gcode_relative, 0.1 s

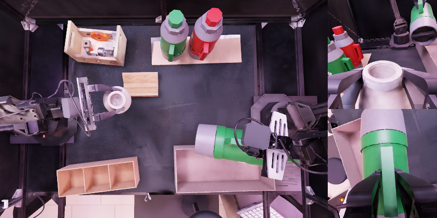R -74 -218 314, -6 41 -91, 97 -20 -16, 15. L 58 131 273, 14 -97 -19, -98 -11 -15, 48. Camera -13 -3 857, 7 0 -100, -2 -100 0

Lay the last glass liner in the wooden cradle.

T1 G91 G1 X0.6 Y0.8 Z0.0 A0.1 B-0.2 C0.0 S0.0
T2 G91 G1 X2.0 Y-1.3 Z-0.7 A0.5 B0.2 C0.2 S2.7
